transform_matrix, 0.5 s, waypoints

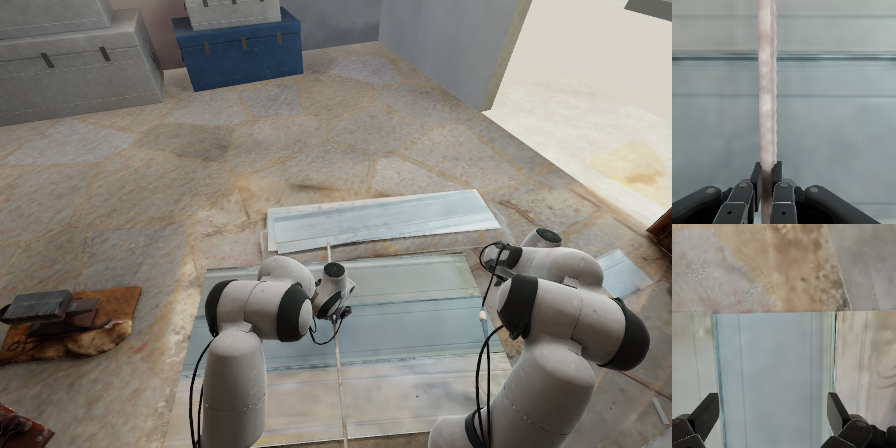R 509 -579 252, 0 0 -100, -100 0 0, 89. L 524 39 102, -1 1 -100, 2 -100 -1, 13. Camera -51 62 1292, 68 -4 -73, -6 -100 0
right matrix: -0.002 -1.000 -0.002 0.509 -1.000 0.002 0.004 -0.579 -0.004 0.002 -1.000 0.252; gripper: 0.089
left matrix: 1.000 0.022 -0.005 0.524 0.022 -1.000 0.005 0.039 -0.005 -0.005 -1.000 0.102; gripper: 0.013

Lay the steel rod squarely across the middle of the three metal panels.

right matrix: -0.002 -1.000 -0.001 0.509 -1.000 0.002 0.004 -0.579 -0.004 0.001 -1.000 0.252
left matrix: 1.000 0.025 0.001 0.512 0.025 -1.000 0.004 0.022 0.001 -0.004 -1.000 0.104; gripper: 0.000
